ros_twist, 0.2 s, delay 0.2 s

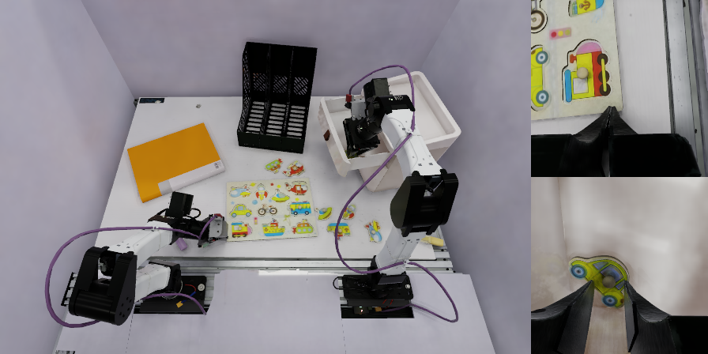R 376 -252 181, 31 20 -93, 26 -96 -12, 30. L 155 154 24, 5 -84 -54, -99 1 -11, 0. Camera -169 9 957, 51 2 -86, 0 -100 -2

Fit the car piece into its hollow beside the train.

right_twist: {linear: {x: -0.010, y: 0.000, z: -0.001}, angular: {x: 0.00, y: 0.06, z: -0.04}}
right_gripper: {position: 0.025}
left_twist: {linear: {x: 0.002, y: 0.002, z: -0.001}, angular: {x: -0.01, y: 0.02, z: 0.00}}
left_gripper: {position: 0.000}
